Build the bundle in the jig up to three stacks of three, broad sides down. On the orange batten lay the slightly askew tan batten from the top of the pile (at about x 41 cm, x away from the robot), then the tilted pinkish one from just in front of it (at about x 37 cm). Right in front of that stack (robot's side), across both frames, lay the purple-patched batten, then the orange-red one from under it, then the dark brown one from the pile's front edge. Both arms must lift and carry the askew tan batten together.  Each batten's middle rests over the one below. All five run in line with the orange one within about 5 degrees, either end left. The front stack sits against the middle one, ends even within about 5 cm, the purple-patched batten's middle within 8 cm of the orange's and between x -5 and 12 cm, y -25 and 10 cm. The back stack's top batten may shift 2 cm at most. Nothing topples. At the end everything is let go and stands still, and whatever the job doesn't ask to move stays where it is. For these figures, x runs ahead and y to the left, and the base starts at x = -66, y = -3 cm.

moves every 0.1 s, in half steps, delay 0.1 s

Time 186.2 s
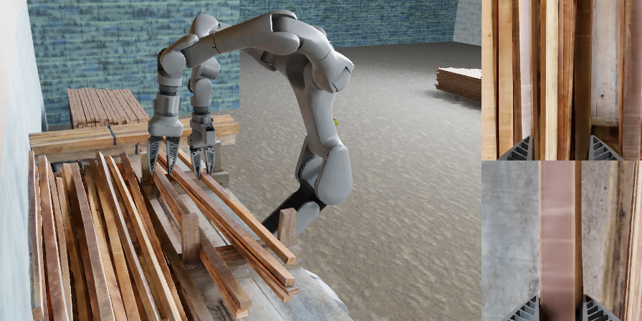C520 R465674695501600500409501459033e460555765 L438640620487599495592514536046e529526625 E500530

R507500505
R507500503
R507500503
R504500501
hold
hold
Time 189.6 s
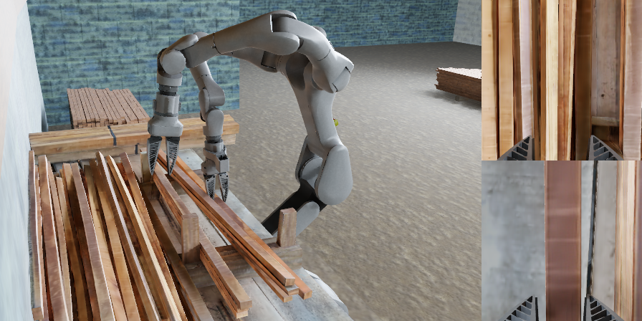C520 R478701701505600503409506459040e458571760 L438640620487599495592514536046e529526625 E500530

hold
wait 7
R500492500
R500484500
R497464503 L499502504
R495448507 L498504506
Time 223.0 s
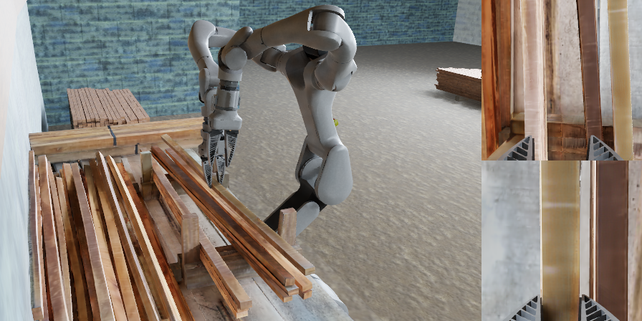C520 R475685699502600499409502459031e459561766 L482640636488599494593513535046e559520610 E500530

R507524509e502496490
R499518502
R497514501
R500516506
R500516506
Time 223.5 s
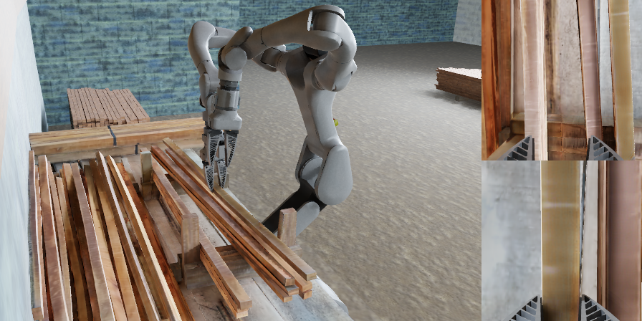C520 R477689700503600499409503459031e459562764 L482640636488599494593513535046e559520610 E500530

R498516506
R499514504
R499512504
R498512506
R498510506502498501514
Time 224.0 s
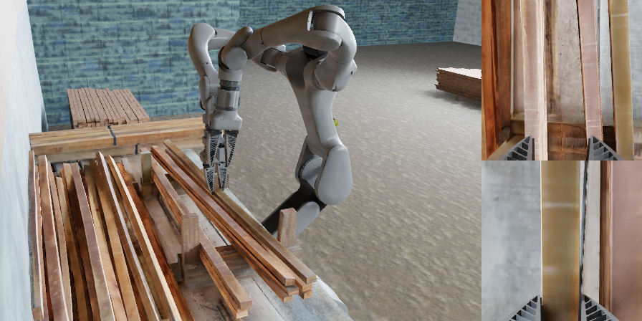C520 R477691700503600499409503459031e459563764 L482640636488599494593513535046e559520610 E500530

R498506506502498501511
R500504506502500501510
R500504506
R500504506
R502504507
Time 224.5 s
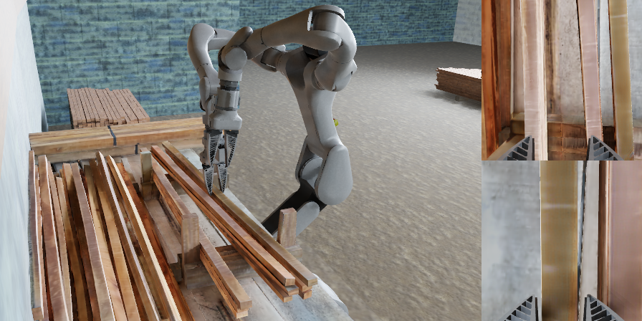C520 R476692700503600500409502458040e459564763 L482640636488599494593513535046e559520610 E500530

R502502507
R500502504
hold
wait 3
R500492500 L505506504
R500482500 L510512506
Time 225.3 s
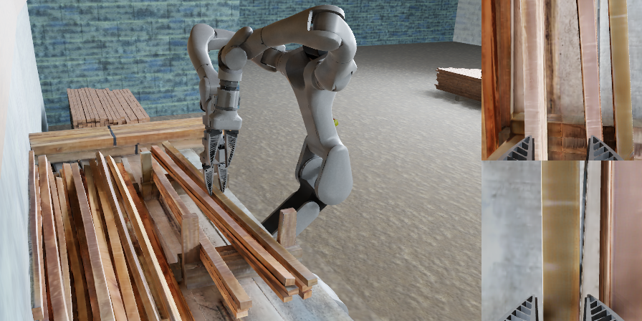C520 R477692700503600500409503459040e459564764 L482640636488599494593513535046e559520609 E500530

R500468506500498500540 L525526514500500500540
R502458511499498502540 L536538518500498500540
R504460527498500506540 L552554527500498500540
R509466544495500507540 L561562530501498498538e488508498
R512474558495500507533 L567570532500498496526e479502505
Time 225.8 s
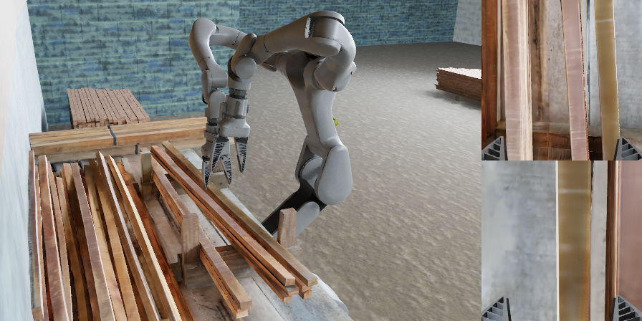C520 R479685707501600500409501458105e460559770 L493651643488599495592513537110e557524607 E500530

R515478566498500506515 L559564536498498499510
R515486562498500506500 L561566537
R513492559497500507500 L562566535501500498500
R515496560495500507500e521488562 L561566537501498496500
R515500560495500507500e523490563 L560564538e449506521
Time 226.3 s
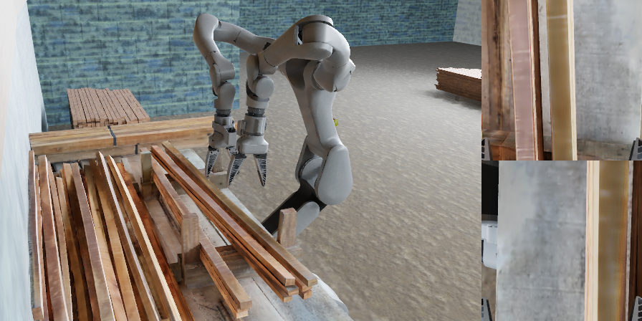C520 R483683723497600500409497459119e463556784 L505666651488599495591513539119e550526608 E500530

R510498547495500509500 L559562536e442512522
R512498546495500507500 L559562536501500498500
R510506545496498505500 L557564535
R506512541495498507500 L552564533503500497500
R501526524496500505500 L535562525
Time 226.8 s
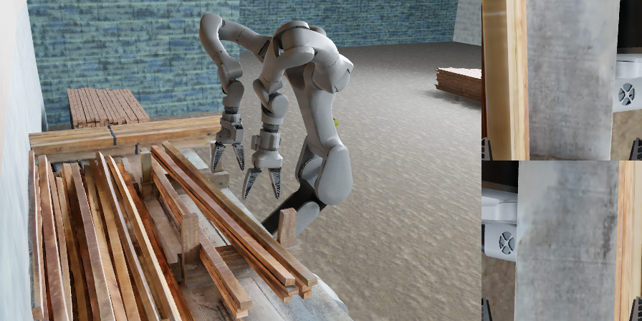C520 R487685738492600498409492459119e468558799 L518681659489599495591513540119e535532613 E500530

R498540510e501516509 L519562516
R497554503e491520490 L503562508
R491558495 L500562506
R494558493 L496560505
R498558495 L496558505
